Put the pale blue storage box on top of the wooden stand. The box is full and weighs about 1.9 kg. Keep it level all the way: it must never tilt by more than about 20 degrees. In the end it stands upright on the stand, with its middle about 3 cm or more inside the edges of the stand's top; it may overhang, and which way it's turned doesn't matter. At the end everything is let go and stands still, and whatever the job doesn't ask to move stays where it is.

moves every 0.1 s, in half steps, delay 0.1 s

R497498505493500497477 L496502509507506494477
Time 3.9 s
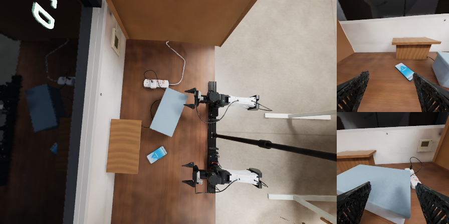C584 R526734301401509509509505599084 L521733173400509500501506600085

R494496508487500495477 L490504521512510489477
R487490515475500491490 L484504537523518482490
R483474514468498493500 L478488546531524485500
R479460515463494498500 L474480555539528483500
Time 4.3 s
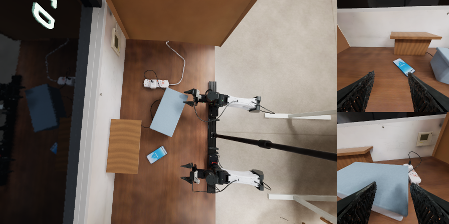C584 R525739304402519511514512598068 L519738176402521506506499600069

R478454511459492501500 L471484562541530482500
R478462509457490502500 L469484563543530482500
R475464506458488504500 L470486564545530479500
R475466508458488506500 L468484565545530479500
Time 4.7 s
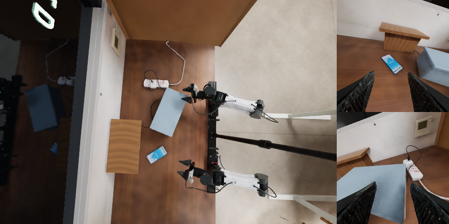C584 R521738310403525507516534593068 L513740186409533526518476595069

R476468510459488508500 L468482565545528481500
R478470511459488508500 L466482565545528481500
R480472513457488508500 L467484563545528479500
R482474512457488510500 L466484565545530479500
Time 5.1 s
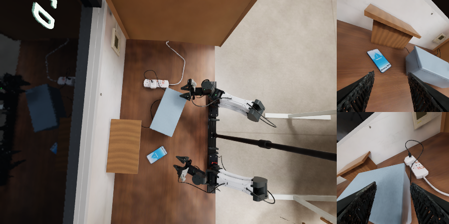C584 R519739314403526501515553584068 L508743194419539544524454585069

R483474514459488509500 L468482565545530479500
R485480514459486509500 L467482563545530479500
R485480514459486509500 L467484563544530478500
R486484511459486508500 L469486561544530478500
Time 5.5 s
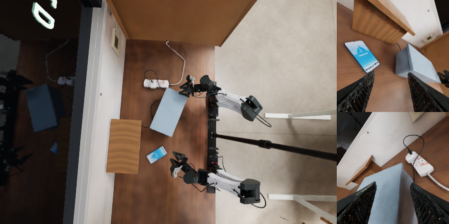C584 R517741317403524494513568572068 L503745202430539560526436573069

R488488511458486506500 L469486561544530478500
R489486513461486507500 L471488560544530478500
R489490515460486505500 L473490560544532476500
R491492512460484505500 L474492557544534476500
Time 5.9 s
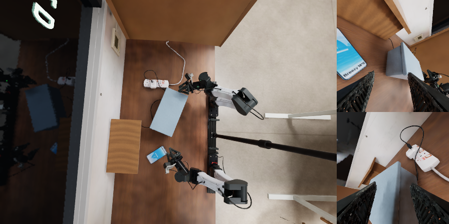C584 R517744320403522486510582556068 L497747209443534575524420555069

R491492512462484505500 L474492557542534476500
R493494512462484505500 L476494557541536474500
R493496512462484505500 L479494558541536472500
R493498512462484503500 L481494558540538470500
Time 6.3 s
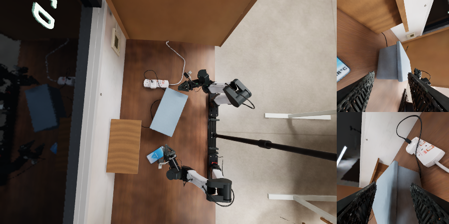C584 R516746322404517477507592540068 L490749216457524587520408535069

R494500512462484503500 L484494555536538471500
R494494510472486502500 L493492543528532477500
R496496509474488502500 L496492538522528479500
R496494511480490503500 L496490534519526483500
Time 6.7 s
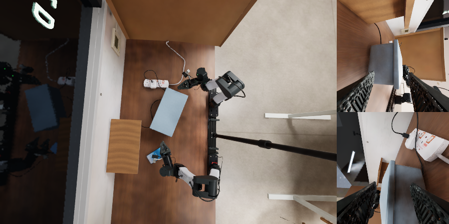C584 R516749323406513470506597524068 L486750222472515595511402518069

R497496513480490503500 L493494530517526484500
R496494511484492502500 L496496528515522484500
R496492511488492503500 L499494523512518489500
R498492511490494502500 L501496522510518490500
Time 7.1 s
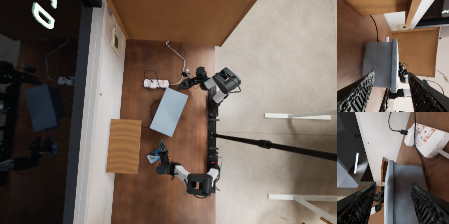C584 R516750324407511466506599514068 L484750226481509598505401510069

R497494513490494502500 L499498521510518490500
R497496513490494502500 L497500521510520490500
R497496513490494502500 L499502521508518490500
R497494513495494503500 L504498516506514492500
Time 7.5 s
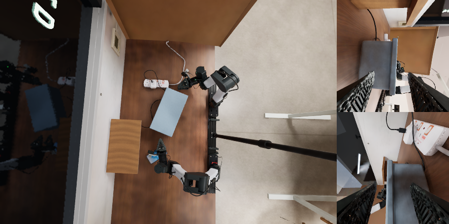C584 R516751324407509464507599508068 L483751228487506599500400506069

R496492511497496505500 L505496513505512497500
R496490511 L504494509504510499500
R498492509 L504496509502508500500
R498492509 L504496509502506501500
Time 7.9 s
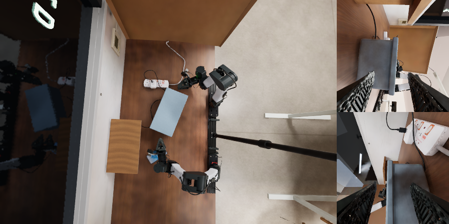C584 R516751324407508463506600507068 L483751228489505599499400505069

R498492509 L502496510502506501500
R498494509 L502498508
R497496505
hold
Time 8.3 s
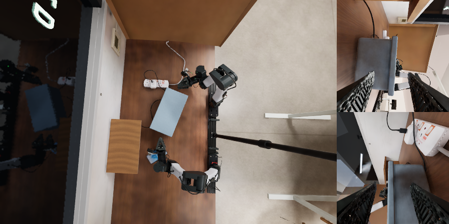C584 R516750325408507462505600507068 L483750229491504600499400504069

hold
hold
hold
R494498483 L508500517
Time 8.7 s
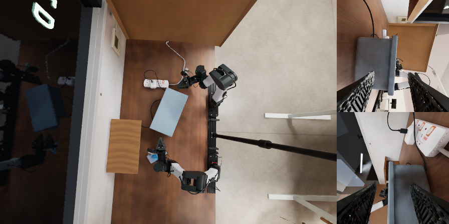C584 R516749326408507462504600508068 L483750229492504600500400504069

R488496464 L514498536
R484502450495500497500 L521500546
R485512446488500491500 L520504543498498492500
R489514463487504489500 L512508526498494490500
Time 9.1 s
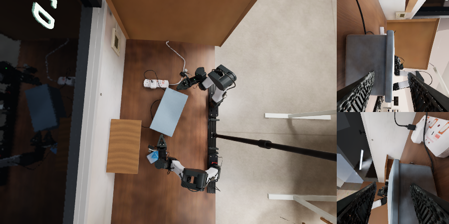C584 R513747320409505459500599511068 L486748237496503600503400503069

R491512471490506492500 L508508519496492493500
R494508473495506495500 L507506515497492495500
R494510475492506494500 L509506512497492497500
R499514480492504492488 L513504513499496496487
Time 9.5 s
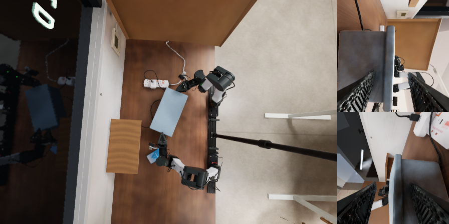C584 R512747316409505459501600510068 L486749239494504600501400504069

R502512483492502494488 L516502515499498496487
R505512478494498493479 L518500516499502496479
R506510474492494494484 L522500517500504498484
R507508470495492495478 L525498519500508498477
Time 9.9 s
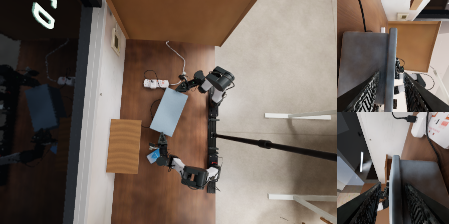C584 R511748317408506462504600507041 L486750239491504600500400504042

R508504465498490499484 L527496520500510498484
R510502463498488499486 L530494522500512500485
R511502460496486499492 L532492523500512502492
R511500458496484499488 L534490523500514502488
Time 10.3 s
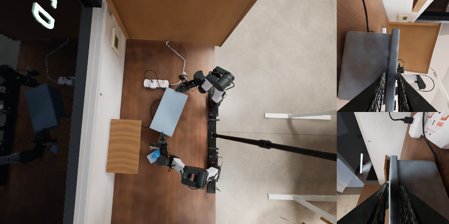C584 R511749317407507463505600506019 L486750239491505599499400505019

R512498456498482500491 L536490524500514502491
R512496454498482500482 L536492522500514502483
R512496456498482500482 L536492522500514502483
R512496456498482500483 L536492522500514502483
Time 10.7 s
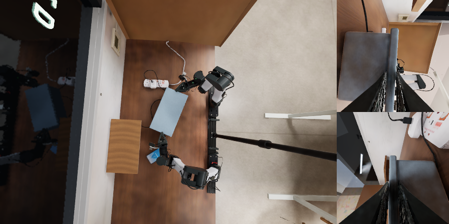C584 R511749317407507463505600506018 L486750239491505599499400505018

R512496456498482500490 L536492522500514502490
R512496456498482500490 L534492523500514502490
R512496456498482500490 L534492523500514502490
R512496456498482500490 L536492522500514502490
R512496456498482500490 L536492522500514502490
R512496456498482500490 L536492522500514502490
R512496456498482500490 L534492523500514502490
R512496456498482500490 L536492522500514502490
R512496456498482500490 L536492522500514502490
R512496456498482500490 L536492522500514502490
R513490460501480504490 L533480519501516506490
R516482463502478508490 L530466516505518511490
R517470457507472511490 L533444517506520517490
R516458453509468514490 L535420519508522525490
R513428440506460515490 L538396504507522523490
R510402426504454516490 L540370489509520522490
R502374411504448518490 L542342470510514524490
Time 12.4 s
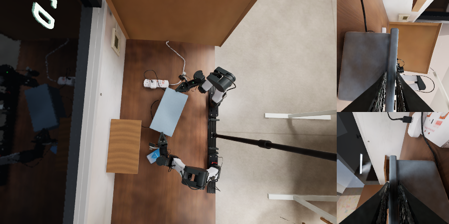C584 R511745316409508460506600505018 L486746237491505599497400505018

R501388418505450519490 L540360476510514526490
R498384412505450521490 L540356470510510524490
R497382408504448516490 L543356465509508521490
R494364401504446516490 L547342454506504519490
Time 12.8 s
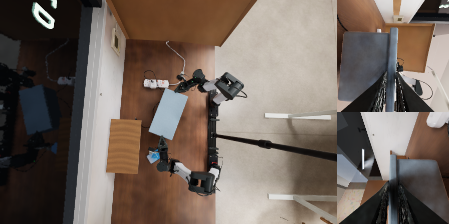C584 R508736311412505452504600504018 L487737231488503599499400503018

R503380415506454519490 L547360471507506523490
R506376419506454519490 L548356475506506525490
R503374417506454515490 L549356470505504519490
R498358410506450517490 L546340461505500521490
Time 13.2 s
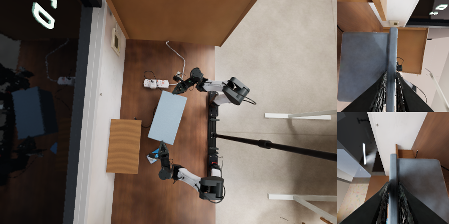C584 R503723304419503442504600501018 L488723223481503598497400503018

R506372421509456522490 L546358475504504528490
R509368424509458522490 L544356478504504526490
R501366424508458519490 L534354478503504524490
R487344419509454521490 L522334470504502526490
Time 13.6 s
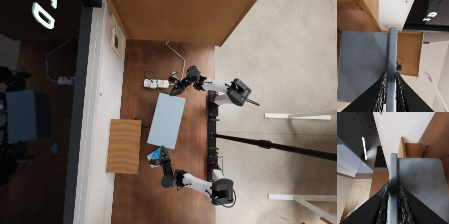C584 R499712298426503433504600499018 L488713217475503597496400502018

R498360429512460526490 L523348484503504530490
R489366433510460526490 L515352486501504531490
R478376431509458522490 L505360485500504527490
R461378431509458522490 L486364483500504527490
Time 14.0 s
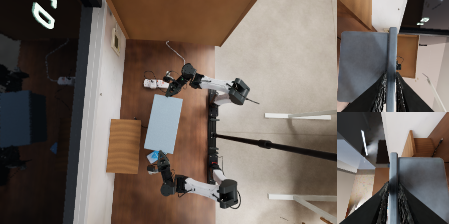C584 R490700295433501426502600499018 L484700212471502596497400501018

R460378431510460524490 L476368485500504529490
R473396438509466522490 L482386494502508526490
R470412441509468521490 L476404495502508524490
R464418443509468521490 L468408495502508524490
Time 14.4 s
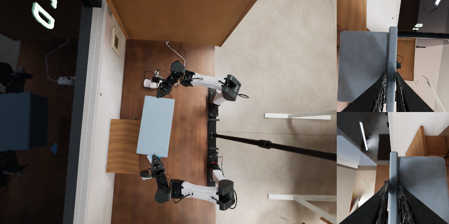C584 R478693292439500421501600499018 L474694210469501595498400500018

R469420444509470522490 L472406496500508525490
R466422442507470523490 L469408497500508527490
R462422443508472525490 L464408496500508527490
R473422445508474525490 L473408498500508527490
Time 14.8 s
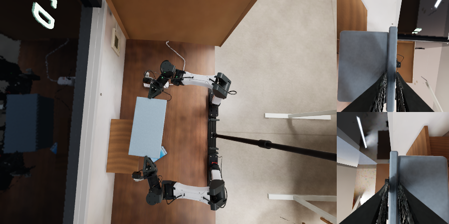C584 R467692290443500418501600499018 L464694208469501595498400500018

R473428445505474523490 L470412497500508527490
R467428444505474523490 L466414496502508526490
R479426445505476523490 L479412497502506524490
R479434445505476521490 L478418493501506522490
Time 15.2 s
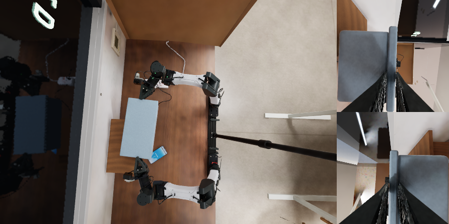C584 R454694289448499415499600499018 L452696206469499595500400499018

R473436445503478520490 L469418491503504522490
R484430448503480522490 L482412494502504524490
R503450450503482520490 L501432496501502522490
R516464453502484518490 L514446497503502520490
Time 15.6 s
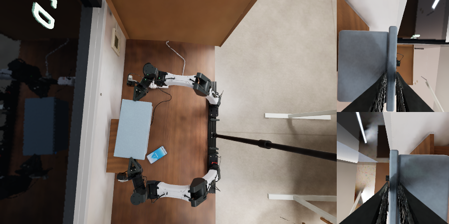C584 R447698287451497413497600498018 L445700205470498595502400499018

R519470457504486516490 L514454499502502516490
R519482457502486508490 L516468500502502508490
R519494457500486502490 L515482501500502502490
R517502459500486498490 L513492501501504498490
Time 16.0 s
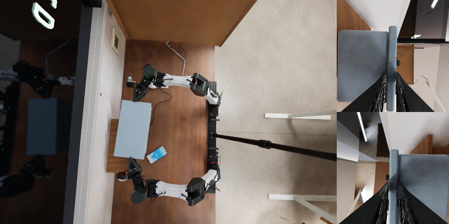C584 R447703287452497412498600498018 L444705205470498595501400498018

R509494451500488498490 L503482493
R499488443500488500490 L493476487502502501490
R484486430500488502490 L476474475502500501490
R469484419499490502490 L459474464502496501490
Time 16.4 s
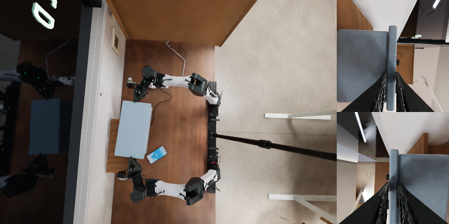C584 R445704287453497412500600497018 L442705205472497596500400497018

R478482423499492502490 L466474469502494501490
R480480423499492502490 L467474471502490501490
R479478425499494502490 L463474472502488500490
R482478430499494502490 L466474477502488501490
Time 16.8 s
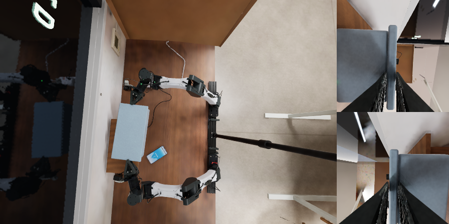C584 R440705282454497411500600497018 L437705200473497596500400497018

R486486440 L472480476502486500490
R488492449498496500490 L474486477504486499490
R491494453 L474490477504484499490
R492500459498498499490 L474494475503484497490
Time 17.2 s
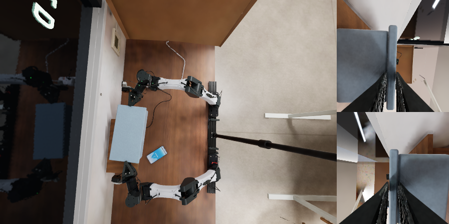C584 R439705281454497411499600497018 L436705199473497596500400497018

R491504461 L473498473503484495490
R490508465497500497490 L473502473503482495490
R489512470499502496490 L473506473503482495490
R487516472499502494490 L470510470503482493490
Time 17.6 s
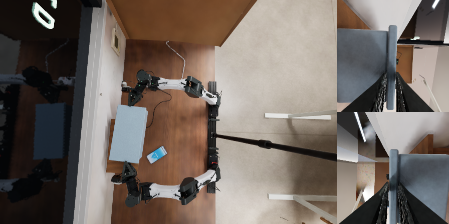C584 R439705281454497411499600497018 L436705199473497596500400497018

R487516472499502494490 L470510470503482493490
R487516472497502495490 L470510470503482493490
R487516472 L472510469503480493490
R487516472499502494490 L473510471503480493490
R487516472499502494490 L473510471503482493490
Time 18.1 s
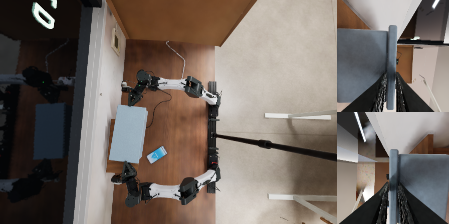C584 R439705281454497411499600497018 L436705199473497596500400497018

R487516472 L473510471503482493490
R488516474499502494490 L473510471503482495490
R488516476 L473508473503482495490
R491514479 L477510479503484495490
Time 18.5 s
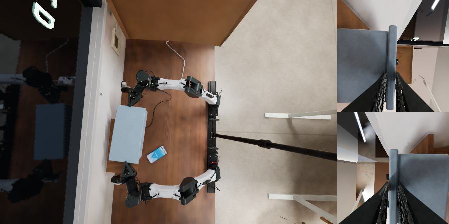C584 R438705279453497412500600497018 L435705197470497595499400496018

R495516487 L482510486501488496490
R496516491 L488510491501492496490
R499514494 L490508494501494498490
R499514496 L493508496
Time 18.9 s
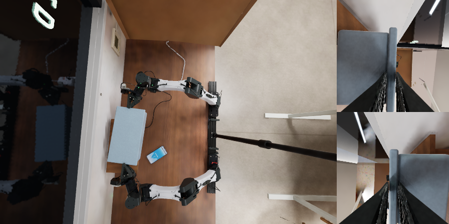C584 R437705278452497412500600497018 L433705196467496594499400496018

R499516496 L493510496
R499516496 L495510495
R501514496 L495510497
R501514498 L495510497
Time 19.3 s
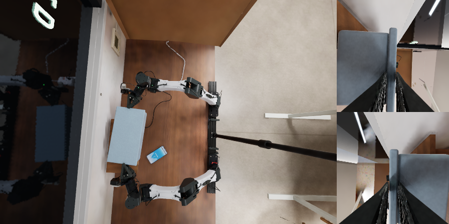C584 R437705278452497412500600497018 L433705196466496594499400496018

R501514498 L497510497
R501514498 L498510499
R501514498499498496539 L498510499501498498539
R501514498499498496539 L498510499501498498539
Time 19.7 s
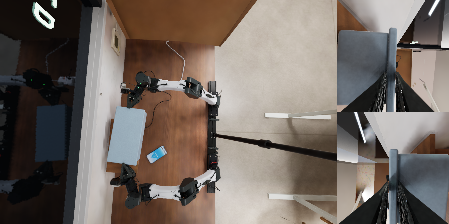C584 R437705278452497413501600496041 L431707194461496592497400494042

R501516498499498496527 L502506501500502498527
R506504499 L519490522497514505500
R508492500 L527482529496518509500
R508490500 L527480527496518509500
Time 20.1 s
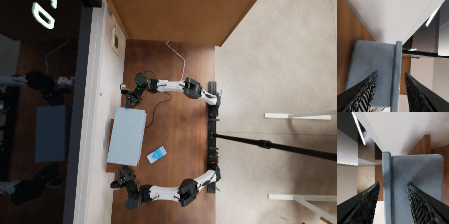C584 R436708278451498413504600495055 L429709191458497590494400493056

R512484518 L526476506496514509500
R518478535 L523474484498510509500
R525470556 L519464459500504508500
R528456569501500506500 L519458448499500506500
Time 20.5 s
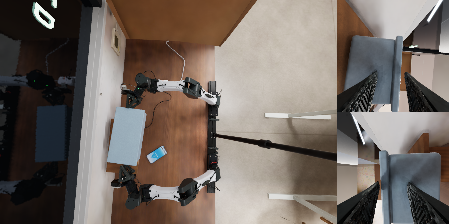C584 R437709278453498412505600495055 L431708192462496592497400494056

R530448575502500508500 L517458439
R523444575502504510500 L515458451500498502500
R522414569503506512500 L517430467501498504500
R520386561503506514500 L518404473501498504500
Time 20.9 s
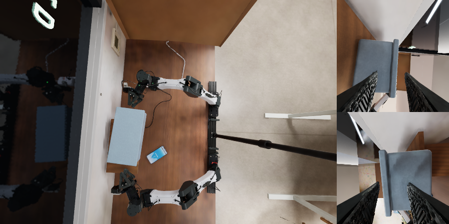C584 R439711283455499411510599494055 L432708183459496591495400493056

R518384551504506518500 L518404481499498506500
R517386547506508525500 L519414485498498511500
R518404541505508523500 L518430490498500511500
R517408539505508521500 L517440492498500509500
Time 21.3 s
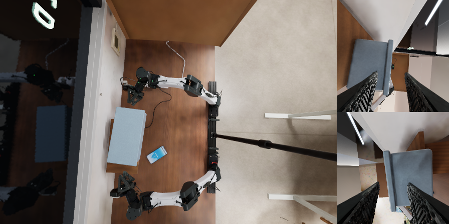C584 R439708285456499410512599493055 L432703182459496591494400493056

R517408539505508523500 L517442492498500509500
R515408540505508523500 L517444494498500511500
R516414533505508521500 L515448494498500511500
R514432517504506516500 L512462497499500506500
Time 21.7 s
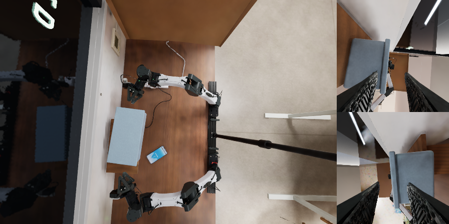C584 R440701290454497411506600494055 L433698181459495591497400493056

R507464503502502510500 L506482499
hold
R494516499 L498508499
R494520499 L498508499
